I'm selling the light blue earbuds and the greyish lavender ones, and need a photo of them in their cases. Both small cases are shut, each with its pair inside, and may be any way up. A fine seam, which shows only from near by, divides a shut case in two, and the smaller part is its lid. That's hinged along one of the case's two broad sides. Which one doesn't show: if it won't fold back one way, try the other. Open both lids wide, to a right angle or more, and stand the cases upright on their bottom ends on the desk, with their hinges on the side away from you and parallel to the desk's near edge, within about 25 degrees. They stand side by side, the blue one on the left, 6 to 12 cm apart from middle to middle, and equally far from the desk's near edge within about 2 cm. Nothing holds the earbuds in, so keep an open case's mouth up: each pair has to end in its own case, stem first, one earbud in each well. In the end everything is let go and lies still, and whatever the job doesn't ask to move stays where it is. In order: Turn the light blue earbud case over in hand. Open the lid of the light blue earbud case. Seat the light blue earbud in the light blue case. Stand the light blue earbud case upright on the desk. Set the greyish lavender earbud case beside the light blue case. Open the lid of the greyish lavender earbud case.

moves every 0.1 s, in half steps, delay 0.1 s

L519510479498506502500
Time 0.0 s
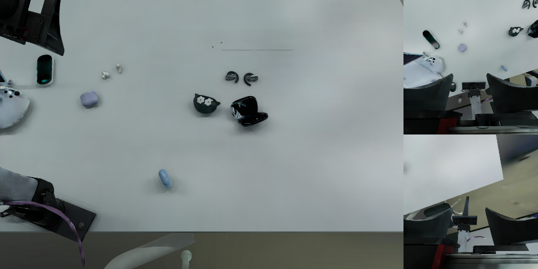C564 R627605278516588544594500466087 L421605354519588543593498464087

L535522456495512505500
L547524440495516507500
L546520436499518504500
L541524439499518504500
L539530441497518507500
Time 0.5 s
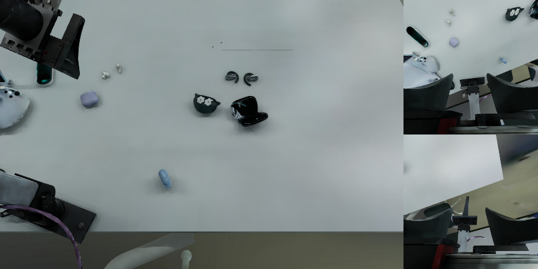C564 R627605278516588544594500466087 L429612344520592533588497453087

L540538445497518507500
L540540449497518507500
L538542449497518507500
L536544449499518506500
L535546452499516506500
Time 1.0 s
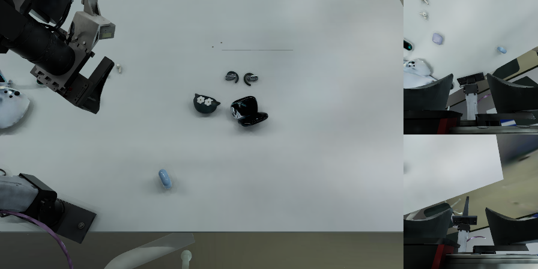C564 R627605278516588544594500466087 L439623332520595522579498438087

L533548452497516507500
L533550454497516507500
L531552456497516507500
L531552456499518506500
L532556458499518506500
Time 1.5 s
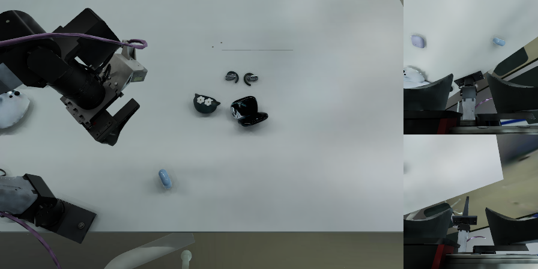C564 R627605278516588544594500466087 L447636322517598513568498426087

L532558458497518509500
L530562461495518509500
L520542476497510507500
L518544477497512509500
L526552473497516509500
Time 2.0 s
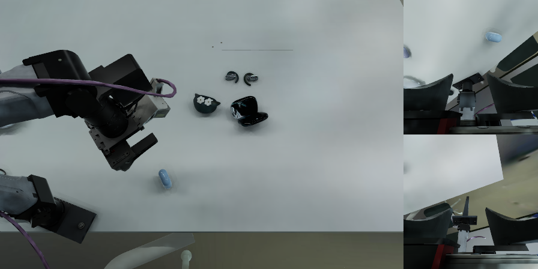C564 R627605278516588544594500466087 L453648313513599507557499418087

L529568465496522513500
L524574464494526515500
L523568468496526515500
L520560474496524513500
L514542484497520509500
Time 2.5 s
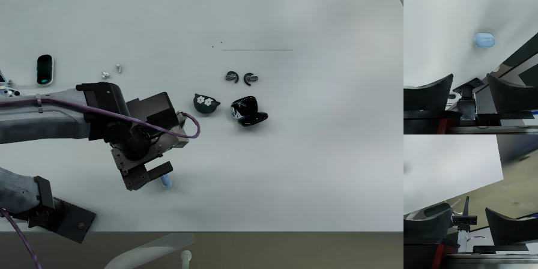C564 R627605278516588544594500466087 L458662306505600501543499410087

L510536488499516506500
L511532490500514502500
L509532490500512502500
L503528493499510504500
L505522495499510504500
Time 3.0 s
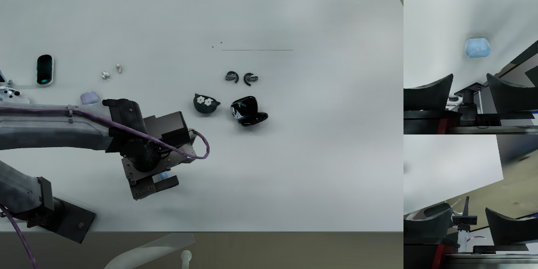C564 R627605278516588544594500466087 L460669304501600500536499407087

L505520495500510502500
L507520495500510500500
L505518495500508502500
L505518495500508502500
L503514495500506502500
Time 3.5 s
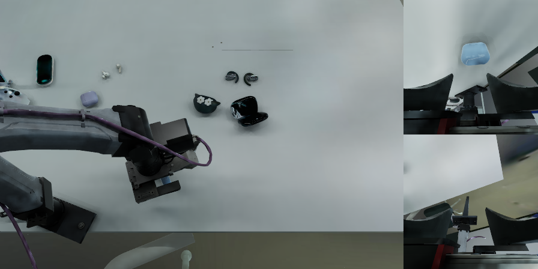C564 R627605278516588544594500466087 L461673303499600499533499406087

L502508498
L502504500
L504504499
L504504499
hold
hold
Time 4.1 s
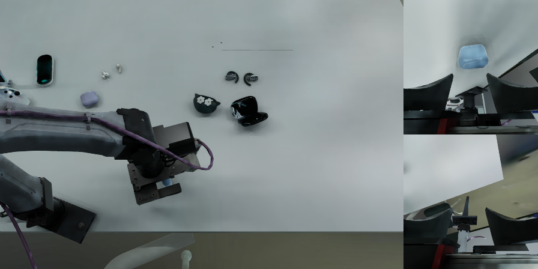C564 R627605278516588544594500466087 L461674302499600499531499405087

hold
hold
hold
L519498505497496507500
L540496510494490515500
L563490514495486517500
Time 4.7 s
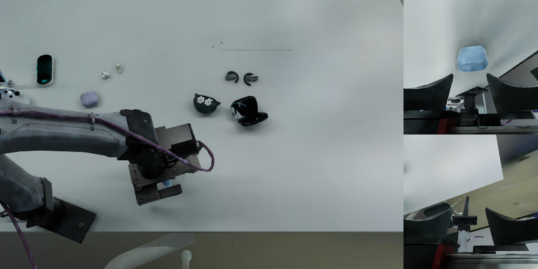C564 R627605278516588544594500466087 L461675302495600498531500405087

L572484517496484511500
L563482514497484505500
L552486510498484502500
L544488507498486502500
L539490506498488500500
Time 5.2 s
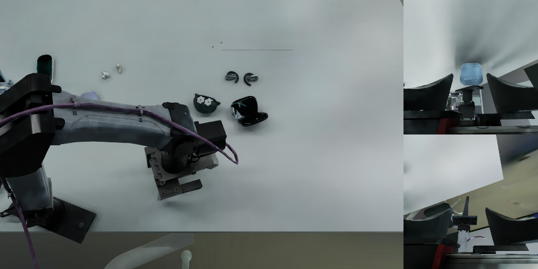C564 R627605278516588544594500466087 L471676305484599494535500406087

L535490506498488500500
L531492505498490498500
L531494505499490496500
L529496503499492496500
L529494503499492496500
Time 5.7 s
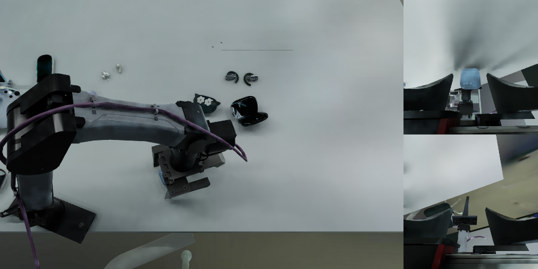C564 R627605278516588544594500466087 L474677306481598494537501407087

L525492504499492494500
L521490503499492494500
L518488501499494494500
L518488501499494494500
L519488503499492494500
L519488503499494494500
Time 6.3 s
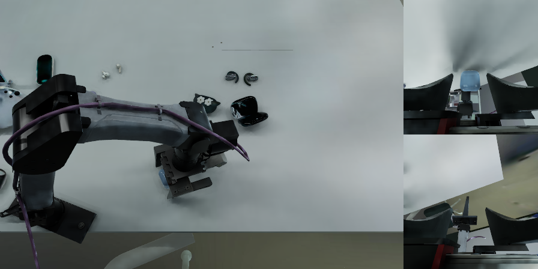C564 R627605278516588544594500466087 L475677306481598494537501407087

L514490500499494496500
L508492499
L502496498
hold
hold
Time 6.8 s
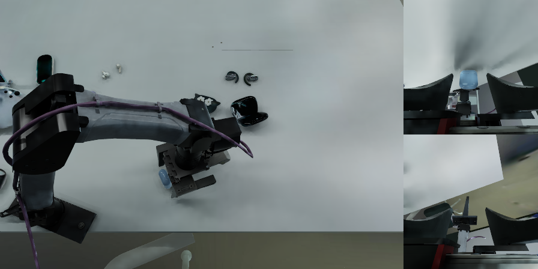C564 R627605278516588544594500466087 L478676306484598493540500408087

hold
hold
L500500500500500500460
L500500500500500500460
L500500500500500500460
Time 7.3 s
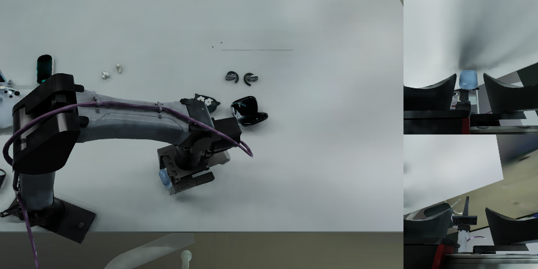C564 R627605278516588544594500466087 L478676306484598493540500408059

L500500500500500500480
L500500500500500500484
L500500502500500500484
L500500502500500500484
L500480500504498489490
L502460500509496480490
L500454498515492467490
L497452496521490456490
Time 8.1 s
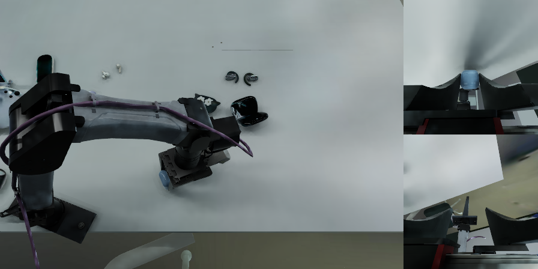C564 R627605278516588544594500466087 L478674306488599494541500409045

L491460495523488456490
L485470494524488460490
L483478495526488463490
L483482497526486463490
L484484499528486463490
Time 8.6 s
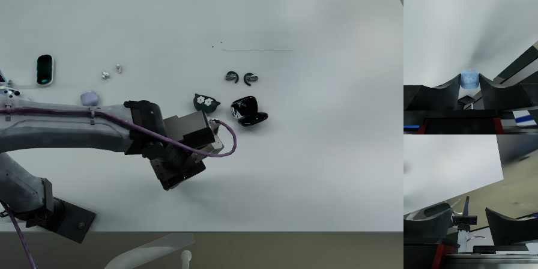C564 R627605278516588544594500466087 L480668305521598508547497412045

L484486501530484463490
L482490503532484462490
L483494505532482462490
L481496507532482462490
L479498509533480464490
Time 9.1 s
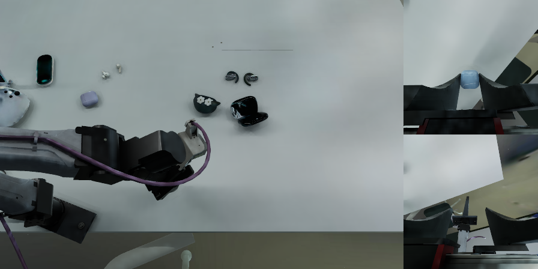C564 R627605278516588544594500466087 L481666303547584526552497414045

L477500510535480464490
L480502511535478464490
L478504516537478464490
L477506520537476466490
L473508521539476465490
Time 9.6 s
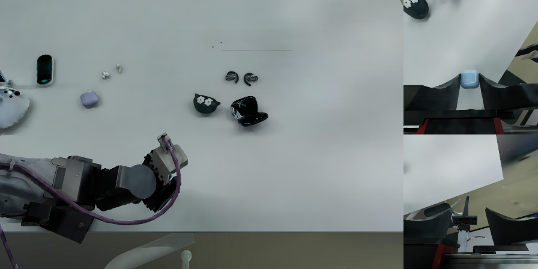C564 R627605278516588544594500466087 L482666301566561543556497417045

L471508523539474465490
L466514526542474469490
L460524529543472475490
L454536530537474488490
L450542530533478501490
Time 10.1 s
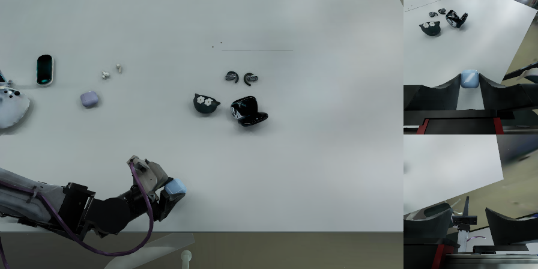C564 R627605278516588544594500466087 L484666299577528558562491422045

L456536529525482504490
L461528525521486507490
L463520520517488507490
L466516516515492506490
L470516515511494506490
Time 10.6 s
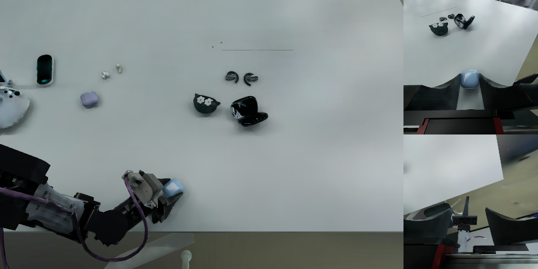C564 R627605278516588544594500466087 L482671301573519565567496426045

L470522515510494509490
L472514513509494507490
L474508512507494507490
L474506512507496507490
L474504512507496507490
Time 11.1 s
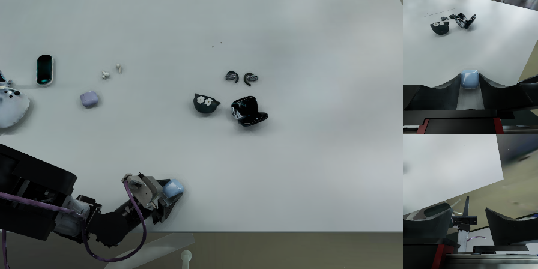C564 R627605278516588544594500466087 L482674302573518566568497427045

L474504512508496509490
L474506512508496509490
L475504510505496507490
L479504509505498507490
L487502506
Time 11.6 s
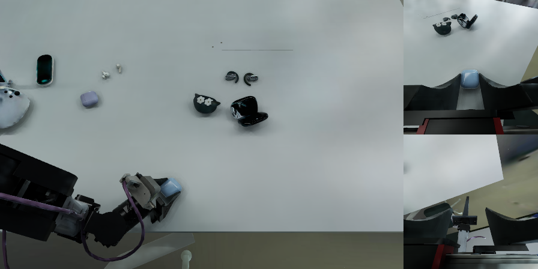C564 R627605278516588544594500466087 L480674302572517568569499427045

L488502504
L492502503
L496502503
L496502501
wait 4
L500500500500500500540
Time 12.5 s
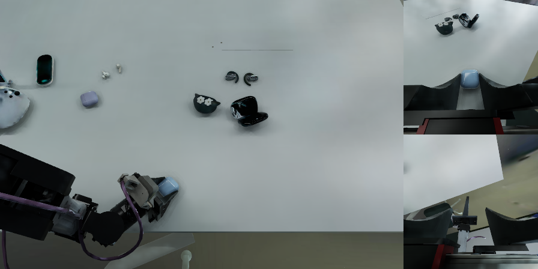C564 R627605278516588544594500466087 L479674303571518568569501428045

L500500500500500500540
L506496499499500496531
L512494496497500494505
L512494496497500494500
L511494494497500494500
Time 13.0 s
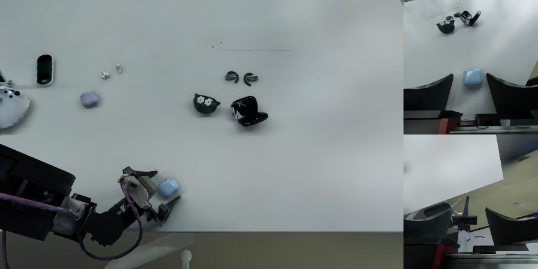C564 R627605278516588544594500466087 L477675304570519569569504428086

L512494496497500494500
L512494496497500494500
L509492494485500507500
L507488495475500518500
L507480491465502520500
L508482489456502517500
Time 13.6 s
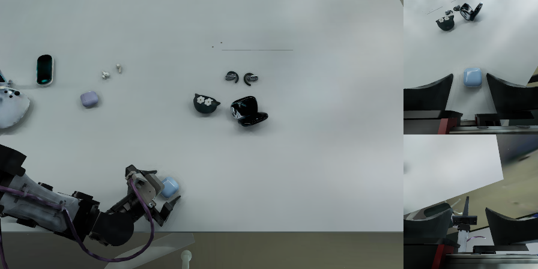C564 R627605278516588544594500466087 L476674304566530569569510429086

L518484485452502516500
L523484480452500514500
L527486477452500514500
L525488478452500516500
L521490480452500518500
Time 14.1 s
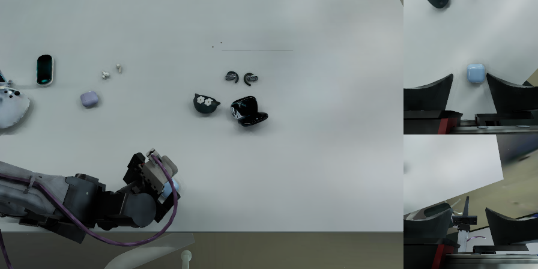C564 R627605278516588544594500466087 L474674304553561559569511428086

L519492481455500520500
L517498481455500524500
L513502482456500525500
L513500482456500525500
L513498482456500525500
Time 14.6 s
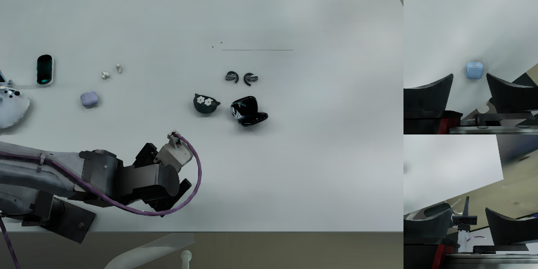C564 R627605278516588544594500466087 L474673302535584542569507428086

L514498484458502527500
L514498484458502527500
L512500486458504527500
L510500486458502527500
L510504486461504525500
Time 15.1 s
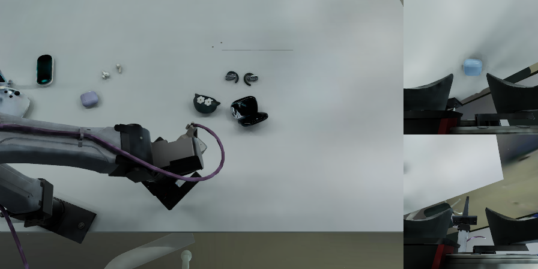C564 R627605278516588544594500466087 L474673301512598518570505429086

L510510488467504520500
L509508490476504512500
L505510493479502509500
L505510493481502509500
L505514495482500511500
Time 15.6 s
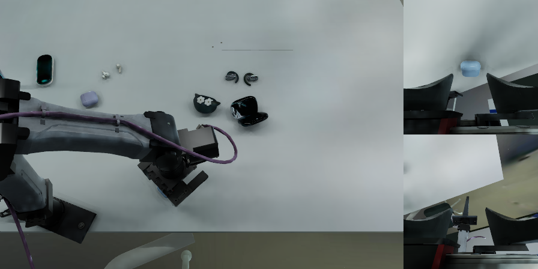C564 R627605278516588544594500466087 L475675300499600503569503428086

L503512495485500508500
L504506497490500504500
L504500499492500501500
L504498501
L504498501
